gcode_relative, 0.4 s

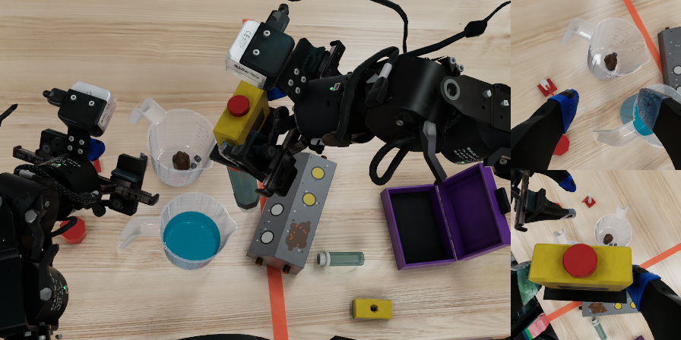R 279 90 316, 32 49 -81, 87 -49 5, 66. L 308 207 167, 57 -46 -68, -43 -87 23, 50. Camera 1 202 865, 37 -20 -91, -8 -98 18

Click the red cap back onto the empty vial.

T1 G91 G1 X-15.2 Y9.3 Z-13.1 A7.7 B-3.1 C-4.3 S25.2
T2 G91 G1 X-29.1 Y30.4 Z-26.6 A7.8 B-1.8 C-4.8 S50.3
